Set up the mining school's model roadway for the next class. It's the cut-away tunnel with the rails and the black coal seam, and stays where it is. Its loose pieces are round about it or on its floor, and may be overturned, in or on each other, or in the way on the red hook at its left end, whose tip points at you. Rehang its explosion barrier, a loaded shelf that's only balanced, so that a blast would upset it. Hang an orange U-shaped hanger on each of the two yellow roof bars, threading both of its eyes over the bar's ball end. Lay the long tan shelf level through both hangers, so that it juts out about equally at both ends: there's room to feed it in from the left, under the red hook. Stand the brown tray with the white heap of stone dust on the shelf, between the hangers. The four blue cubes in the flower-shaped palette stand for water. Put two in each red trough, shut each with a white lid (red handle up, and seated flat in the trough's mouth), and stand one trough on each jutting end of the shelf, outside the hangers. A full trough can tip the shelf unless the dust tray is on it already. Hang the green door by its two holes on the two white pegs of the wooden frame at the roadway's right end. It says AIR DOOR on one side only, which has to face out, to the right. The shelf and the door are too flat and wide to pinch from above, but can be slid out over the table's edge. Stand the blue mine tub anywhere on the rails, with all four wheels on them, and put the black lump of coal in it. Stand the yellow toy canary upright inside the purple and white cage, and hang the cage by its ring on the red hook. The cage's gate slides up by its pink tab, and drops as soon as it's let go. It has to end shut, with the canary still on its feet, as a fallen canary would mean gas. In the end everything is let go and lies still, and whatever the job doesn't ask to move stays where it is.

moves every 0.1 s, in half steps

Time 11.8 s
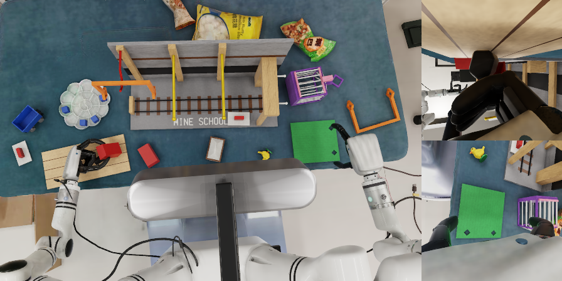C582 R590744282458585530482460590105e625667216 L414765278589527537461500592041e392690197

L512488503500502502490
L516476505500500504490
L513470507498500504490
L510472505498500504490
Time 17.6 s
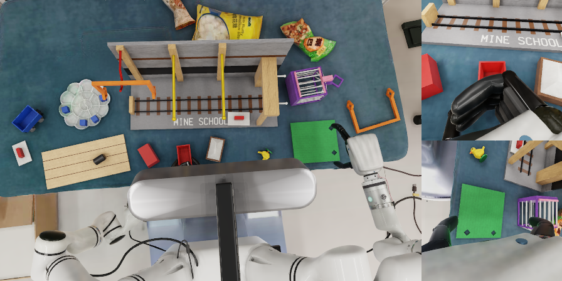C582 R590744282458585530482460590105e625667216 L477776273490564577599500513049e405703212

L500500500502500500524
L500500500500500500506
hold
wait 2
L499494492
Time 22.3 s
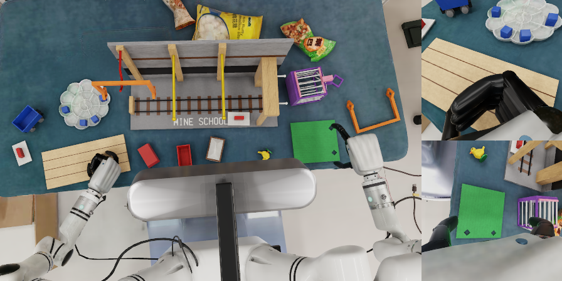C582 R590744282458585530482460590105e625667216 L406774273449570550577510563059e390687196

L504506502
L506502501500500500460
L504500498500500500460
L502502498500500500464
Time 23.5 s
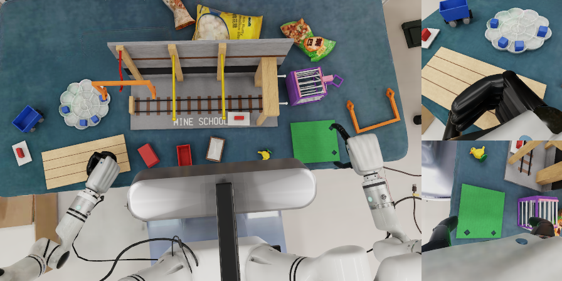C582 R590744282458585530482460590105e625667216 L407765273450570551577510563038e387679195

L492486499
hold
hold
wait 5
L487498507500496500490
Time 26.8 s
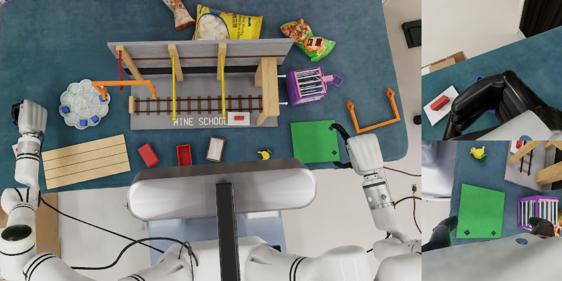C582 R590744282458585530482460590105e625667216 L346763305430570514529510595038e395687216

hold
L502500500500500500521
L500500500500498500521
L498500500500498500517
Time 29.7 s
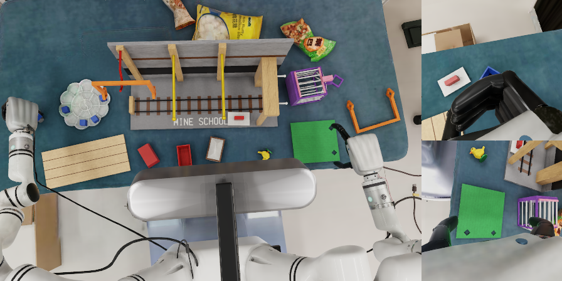C582 R590744282458585530482460590105e625667216 L349754301450587502509503600051e387673210

L482490498503470464505
L484490499503468466506
L486492499503468466506
L488494501505468466507
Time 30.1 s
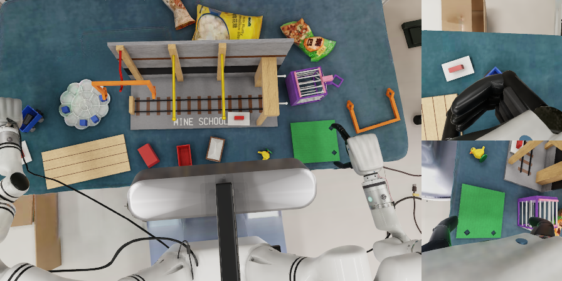C582 R590744282458585530482460590105e625667216 L346753300473596495486501599055e387668212

L484496501507468468506
L486500501507468470506
L488502501507466470505
L492502501509464473506
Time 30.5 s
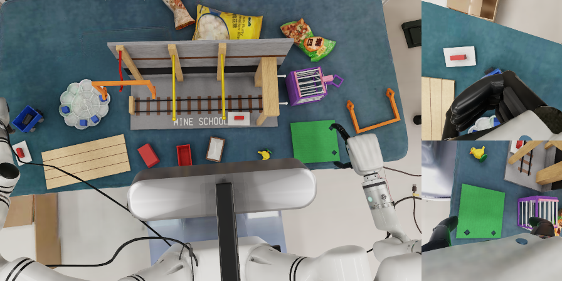C582 R590744282458585530482460590105e625667216 L342753300493600496465501594058e388665216

L494504499510464477505
L496508500514462479506
L498510500514462479506
L502516498514460481506
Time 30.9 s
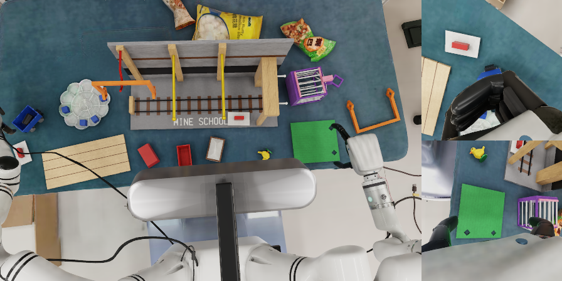C582 R590744282458585530482460590105e625667216 L340754299509599505441501581061e390663222

L508518499516460483505
L510518499513466487506
L510518499511472491505
L510522503509482495500
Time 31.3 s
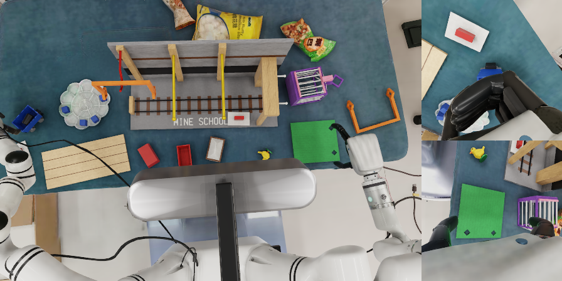C582 R590744282458585530482460590105e625667216 L341757298515597519422500562064e392666226

L510528505504492496500
L512520505
L510508505
L507502507
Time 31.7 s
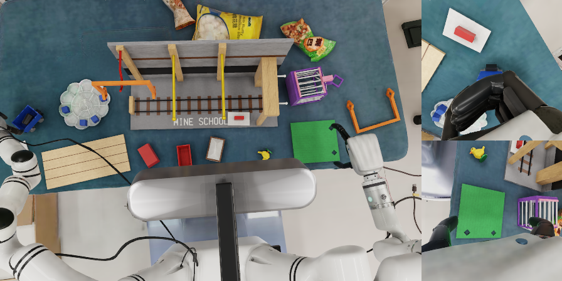C582 R590744282458585530482460590105e625667216 L341760298515597520420500560064e393669226

L506502505
L508504505
L508504503
L506502503
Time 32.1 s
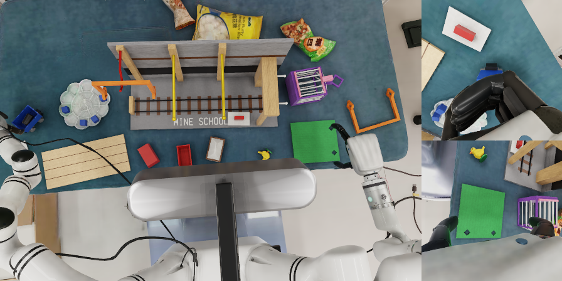C582 R590744282458585530482460590105e625667216 L342760299515597520421500561064e394669227

hold
hold
hold
L504522504
L507544509
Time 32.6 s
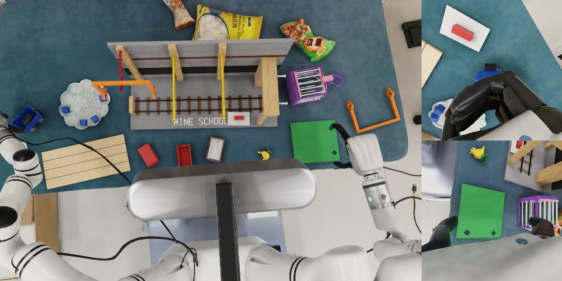C582 R590744282458585530482460590105e625667216 L342763299515597521420500560064e395671227

L513548509
L513538507
L506518503
L502508500
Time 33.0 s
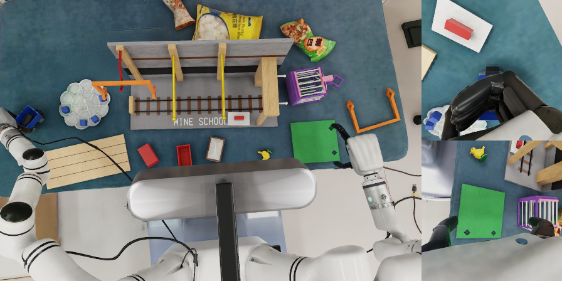C582 R590744282458585530482460590105e625667216 L344769301516596521420500560064e398678229

L498500500500500502460
L498500498500500500460
L498500498500500500460
L498500498498500500460
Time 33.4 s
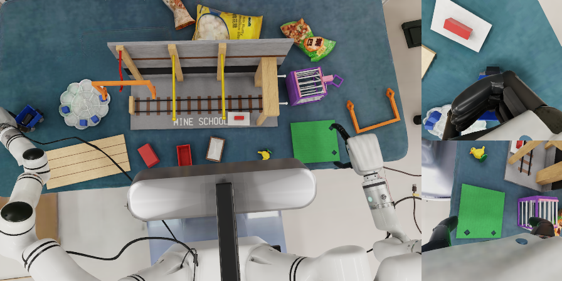C582 R590744282458585530482460590105e625667216 L344769301516596521420500560046e398677229

L498500498498500500460
L500484498
L500466500
L490442499
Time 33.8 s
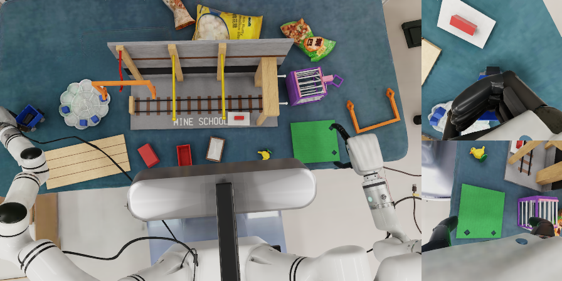C582 R590744282458585530482460590105e625667216 L345765301518597520421502561047e396674229

L486426499
L490450501
L492478503
L498496500
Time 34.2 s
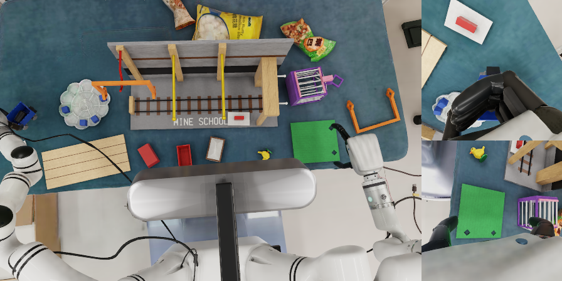C582 R590744282458585530482460590105e625667216 L344758300516597520421501561047e394667228

hold
L498496500
L496496502
L496496502
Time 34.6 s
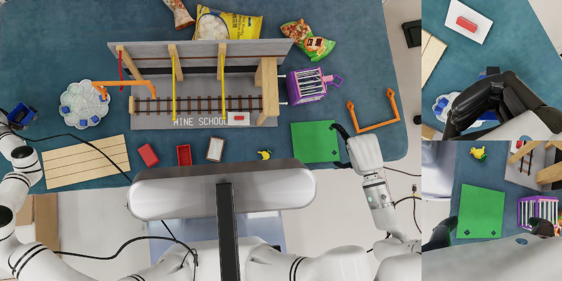C582 R590744282458585530482460590105e625667216 L344758300516597520420501561047e394667228

hold
hold
hold
L514498499502502500490
L528496497502504500490
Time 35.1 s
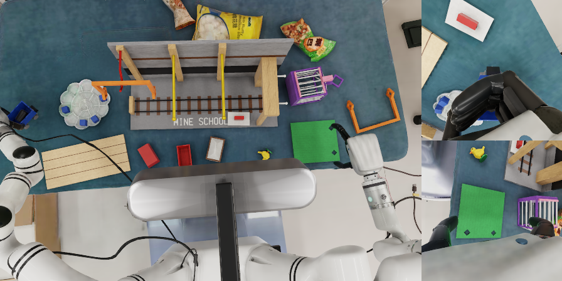C582 R590744282458585530482460590105e625667216 L346757301517596521421501562047e394666227

L557494493500508498490
L577490491502510498490
L599488493504514498490
L609488490506516501490
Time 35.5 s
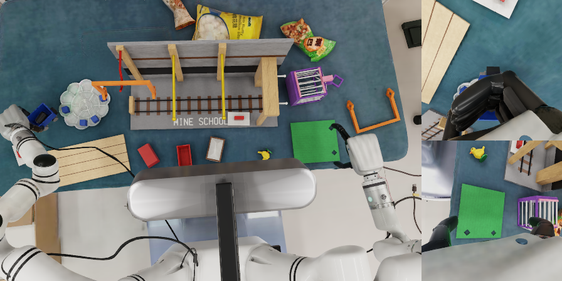C582 R590744282458585530482460590105e625667216 L364756300520596521427500568047e392662226

L617490491506518499490
L620492489504518498490
L619494491504518498490
L625498495506518497490
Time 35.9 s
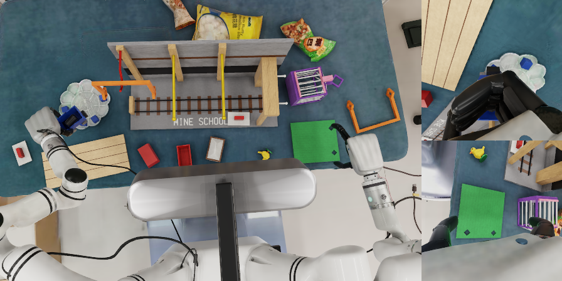C582 R590744282458585530482460590105e625667216 L389754298524595522436498577047e393663227

L629506494506518497490
L627508492504518498490
L629510494504518496490
L631508496504518496490
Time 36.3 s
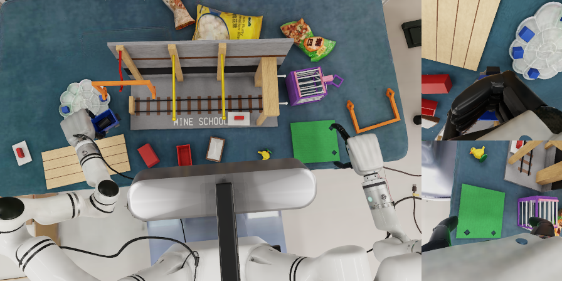C582 R590744282458585530482460590105e625667216 L414755297528593522446496584047e399671233

L631510496504518498490
L633510498504518498490
L633512500502520496490
L632510502502520496490
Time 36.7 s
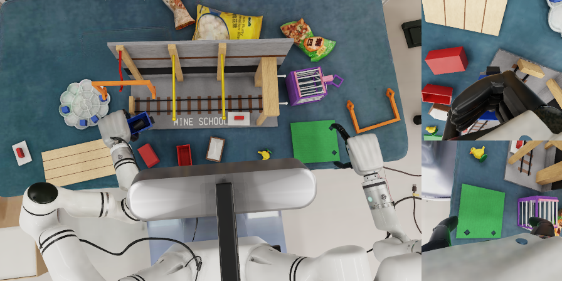C582 R590744282458585530482460590105e625667216 L440756297532593521458494590047e411680240

L630508506504518496490
L632510508504518496490
L631512512502518498490
L631512516502520498490
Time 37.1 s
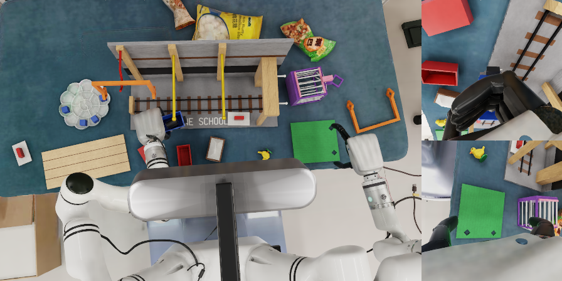C582 R590744282458585530482460590105e625667216 L465758300535592519469492595047e426687246

L626512526498520500490
L623512535496520502490
L600506545494520501490
L578504549490520503490
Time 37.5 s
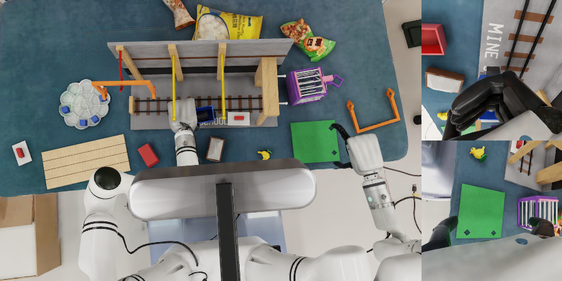C582 R590744282458585530482460590105e625667216 L487760308535593510484496599047e440686250

L543498560488518503490
L522494568488518503490
L503494558490514503490
L498496544492510501490e499468512
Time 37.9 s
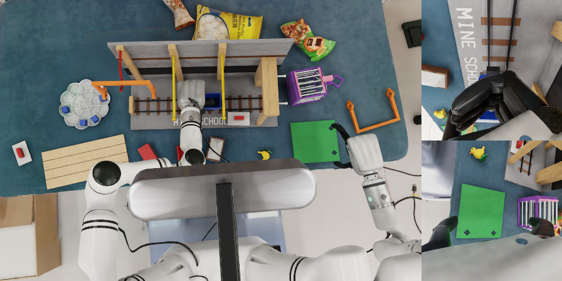C582 R590744282458585530482460590105e625667216 L491760319533595498495504600047e441680253

L498498522494506499490
L497498510
hold
hold
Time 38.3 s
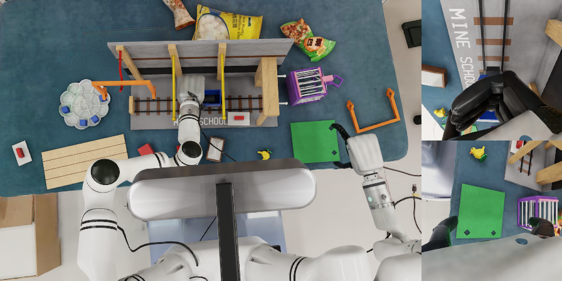C582 R590744282458585530482460590105e625667216 L491760321533594496497506600047e441678254

hold
L500512498
L502518498500500502490
L504522496500500504490
L506518497
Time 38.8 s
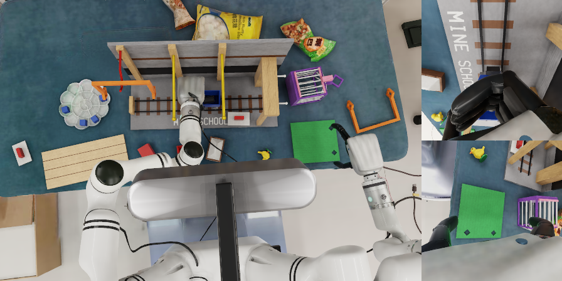C582 R590744282458585530482460590105e625667216 L490762321531595496497505600047e443680253

L506516497
L504514496
L504516498
L502514498
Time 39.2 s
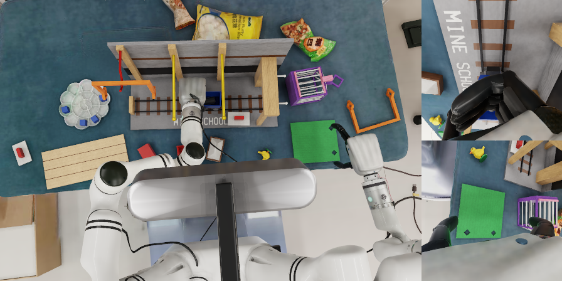C582 R590744282458585530482460590105e625667216 L491765321531595496497505600047e444681253

L502508496
L502504498
hold
hold
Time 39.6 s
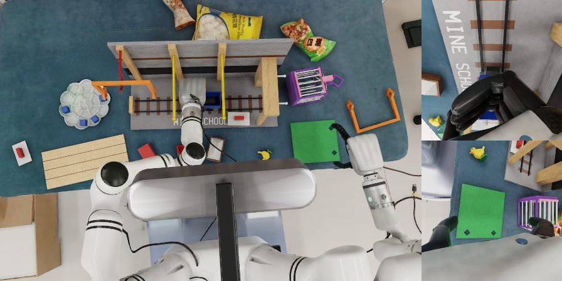C582 R590744282458585530482460590105e625667216 L491766321531595496497505600047e445682253

L500502496
hold
L498502500500500502529
L498500502500500502529
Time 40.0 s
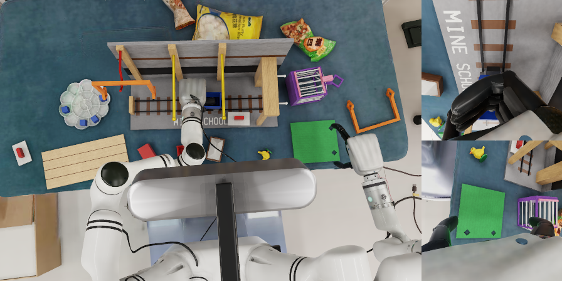C582 R590744282458585530482460590105e625667216 L491766321530595496497505600054e445682253

L500500500500500500524
L502500498500500500507
hold
hold
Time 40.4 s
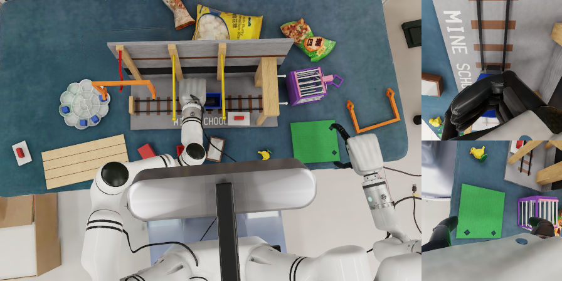C582 R590744282458585530482460590105e625667216 L491766321530595496497505600064e445681253

hold
L500490500
L500478502
L499456506
L497442506
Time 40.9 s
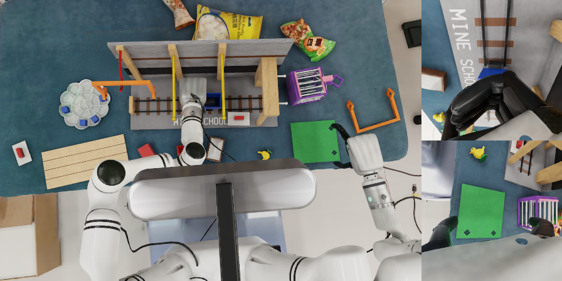C582 R590744282458585530482460590105e625667216 L492761320530595495497506600064e443679254

L497448506
L497462506
L498480504
L500492504
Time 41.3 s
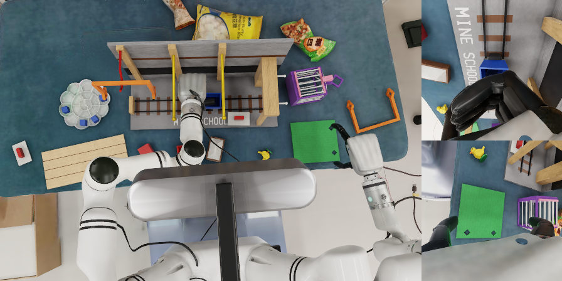C582 R590744282458585530482460590105e625667216 L491755321530595496497506600064e442674255

hold
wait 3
L507500487502504502500
L513502473504510504500
L519506449505520507500
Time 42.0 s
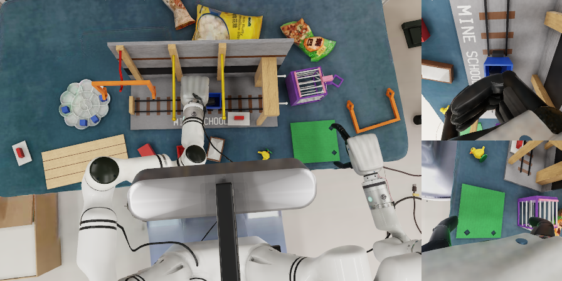C582 R590744282458585530482460590105e625667216 L494754317528596496503503600064e441675255

L520510432507528509500
L503518422509532507500
L485520422509534507500
L458528430507534509500
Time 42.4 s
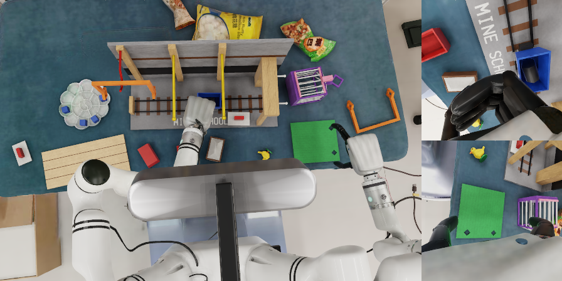C582 R590744282458585530482460590105e625667216 L494758302522597496527498596064e433676253

L447530439507534507500
L428528449505532507500
L422522457503532506500
L415512468505530507500
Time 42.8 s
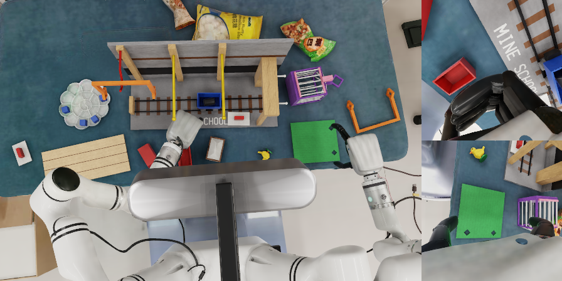C582 R590744282458585530482460590105e625667216 L481763292518598496549495587064e417675247

L414506470505528509500
L416504470505526511500
L420502471503524510500
L424504473503524510500
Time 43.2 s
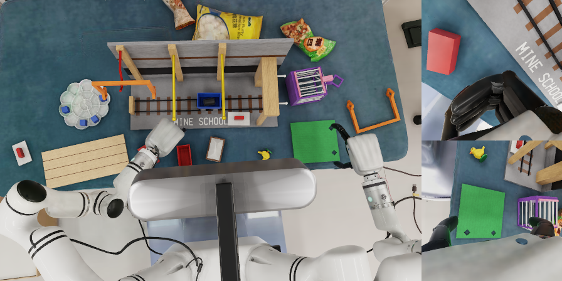C582 R590744282458585530482460590105e625667216 L467763286512599496565495576064e404668240

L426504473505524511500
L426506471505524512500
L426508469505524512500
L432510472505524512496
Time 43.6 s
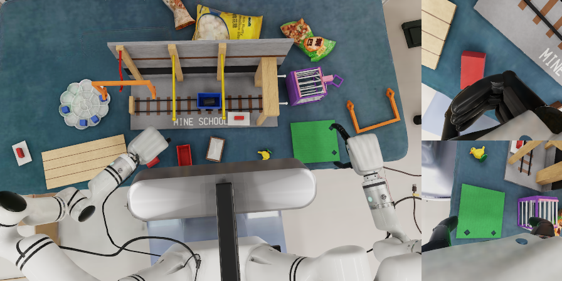C582 R590744282458585530482460590105e625667216 L453764280505600498577498564065e398663234

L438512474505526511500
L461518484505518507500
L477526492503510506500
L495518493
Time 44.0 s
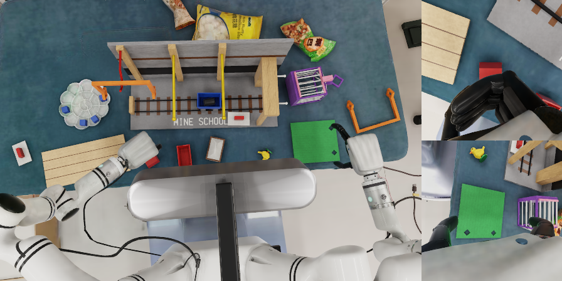C582 R590744282458585530482460590105e625667216 L446767278500600500584500555065e398663233

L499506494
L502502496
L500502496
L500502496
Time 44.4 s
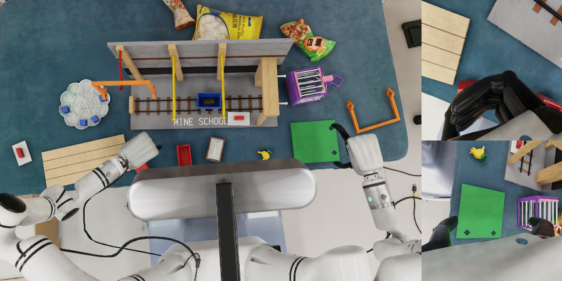C582 R590744282458585530482460590105e625667216 L446768277500600500584500555065e398663233

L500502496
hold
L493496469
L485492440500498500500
